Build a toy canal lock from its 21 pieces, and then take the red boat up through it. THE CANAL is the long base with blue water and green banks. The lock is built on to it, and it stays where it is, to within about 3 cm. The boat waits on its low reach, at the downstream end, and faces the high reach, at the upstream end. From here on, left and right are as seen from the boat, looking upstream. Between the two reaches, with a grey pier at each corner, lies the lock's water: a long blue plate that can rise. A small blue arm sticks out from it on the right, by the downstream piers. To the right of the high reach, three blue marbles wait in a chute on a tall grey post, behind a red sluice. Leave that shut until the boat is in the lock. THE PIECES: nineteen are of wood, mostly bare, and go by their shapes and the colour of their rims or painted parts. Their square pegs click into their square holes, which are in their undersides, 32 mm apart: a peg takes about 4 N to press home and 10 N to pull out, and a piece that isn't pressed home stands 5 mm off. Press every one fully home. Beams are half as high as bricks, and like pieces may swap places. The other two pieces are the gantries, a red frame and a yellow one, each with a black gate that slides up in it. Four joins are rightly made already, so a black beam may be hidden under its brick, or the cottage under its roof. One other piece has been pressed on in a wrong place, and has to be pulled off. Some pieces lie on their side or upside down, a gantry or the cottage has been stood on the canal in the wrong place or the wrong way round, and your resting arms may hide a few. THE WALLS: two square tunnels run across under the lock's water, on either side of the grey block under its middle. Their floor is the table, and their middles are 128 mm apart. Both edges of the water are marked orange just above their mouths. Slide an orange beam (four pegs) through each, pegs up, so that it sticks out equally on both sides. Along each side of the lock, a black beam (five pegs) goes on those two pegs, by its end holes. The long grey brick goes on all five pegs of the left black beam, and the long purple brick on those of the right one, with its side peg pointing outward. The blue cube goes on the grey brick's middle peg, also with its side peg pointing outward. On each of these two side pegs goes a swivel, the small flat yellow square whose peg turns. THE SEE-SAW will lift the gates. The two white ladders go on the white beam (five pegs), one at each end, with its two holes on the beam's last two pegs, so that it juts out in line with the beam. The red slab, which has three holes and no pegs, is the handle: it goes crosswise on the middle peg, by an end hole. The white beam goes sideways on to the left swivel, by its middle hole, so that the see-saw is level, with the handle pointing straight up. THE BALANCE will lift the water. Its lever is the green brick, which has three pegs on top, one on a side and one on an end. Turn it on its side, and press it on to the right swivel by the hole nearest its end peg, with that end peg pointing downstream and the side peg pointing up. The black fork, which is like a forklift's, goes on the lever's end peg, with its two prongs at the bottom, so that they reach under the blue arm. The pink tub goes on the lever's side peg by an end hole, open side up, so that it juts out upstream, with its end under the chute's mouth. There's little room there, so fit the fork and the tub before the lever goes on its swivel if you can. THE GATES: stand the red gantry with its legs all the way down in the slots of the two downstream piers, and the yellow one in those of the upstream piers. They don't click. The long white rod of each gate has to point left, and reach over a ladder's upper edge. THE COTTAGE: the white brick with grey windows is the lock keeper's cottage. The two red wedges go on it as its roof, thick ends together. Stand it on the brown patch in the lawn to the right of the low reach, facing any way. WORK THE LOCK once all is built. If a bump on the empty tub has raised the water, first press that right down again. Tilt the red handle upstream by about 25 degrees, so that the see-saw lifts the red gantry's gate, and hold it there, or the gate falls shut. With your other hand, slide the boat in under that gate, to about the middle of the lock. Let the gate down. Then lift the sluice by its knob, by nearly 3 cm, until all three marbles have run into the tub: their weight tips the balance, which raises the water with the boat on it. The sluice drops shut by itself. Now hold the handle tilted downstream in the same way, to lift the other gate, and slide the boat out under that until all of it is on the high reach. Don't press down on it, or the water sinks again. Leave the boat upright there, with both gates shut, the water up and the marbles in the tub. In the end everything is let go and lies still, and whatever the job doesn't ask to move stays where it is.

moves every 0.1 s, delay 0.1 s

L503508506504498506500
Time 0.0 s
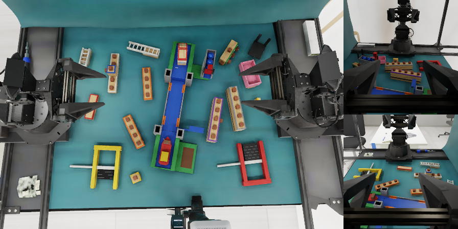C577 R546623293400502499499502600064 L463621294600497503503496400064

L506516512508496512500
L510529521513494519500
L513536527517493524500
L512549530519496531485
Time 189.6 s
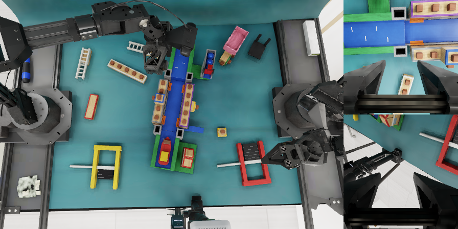C577 R567640252435572477572568509048 L508662325528596497482502402047

R519488495486489509500 L561496451504492492500
R514494495491491506500 L557495446503493491500
R510498495494493504500 L553495442501493490500
R504503495498496502500 L549494439500494489500
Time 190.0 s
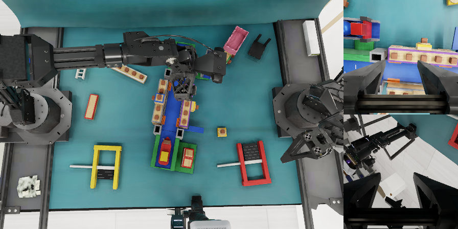C577 R573633252431559458564577503048 L527662305535594501493504400047

R501507495501497500500 L546493436499494489500
R500509494503498499500 L541502436499494489500
R499508494504498499500 L537511437498495489500
R498509495504499499500 L525529457499498492500
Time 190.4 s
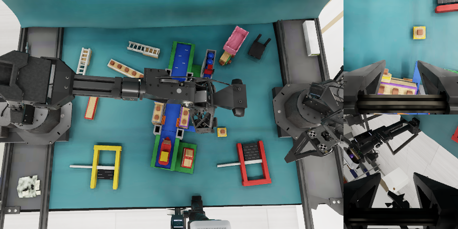C577 R574633252431558456563577502048 L540667280545589501502500400047

R498508495504499499500 L517542476500499494500
R499507496503499499500 L511545495501499496500
R500505497 L507544504
R500502499 L508532504
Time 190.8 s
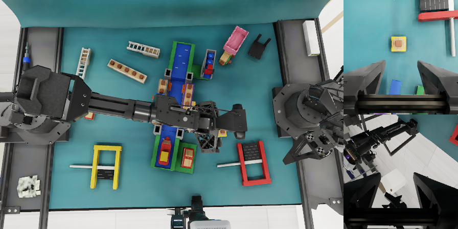C577 R574634251432559457564577505048 L544681275548588501503500400047

L510523503
L509510503
L508499503
L508492504500500497500
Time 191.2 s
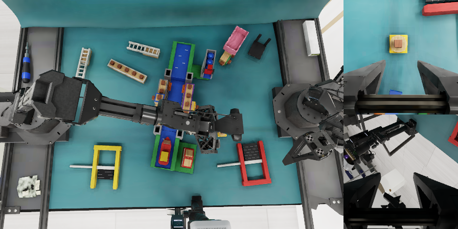C577 R574635251432560457564577505048 L544689275546589501503500400047

L507492503500500497500
L507491504500500497500
L507491505501500497500
L506492505501500497500
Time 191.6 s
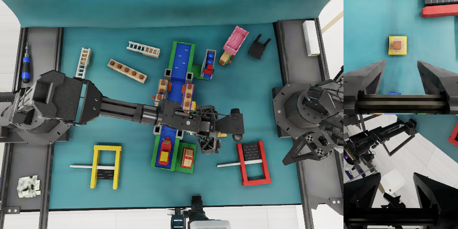C577 R574635251432560457564577505048 L545687275547588501503500400047

L503496503
L501497503
L501497502
L501497500
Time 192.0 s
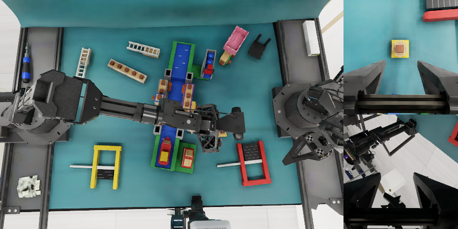C577 R574635251432560457564577505048 L546687276548588501503500400047

L501497500
L500498500
L500498500
L500497500
L500498500
hold
L505506500
L510513501
L513522501
L511531501
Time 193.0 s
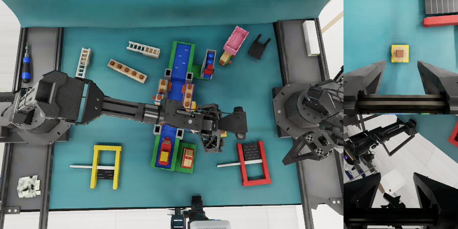C577 R574635251432560457564577505048 L550689276550587501503500400047

L509527500
L507523500
L504516500
L501512500
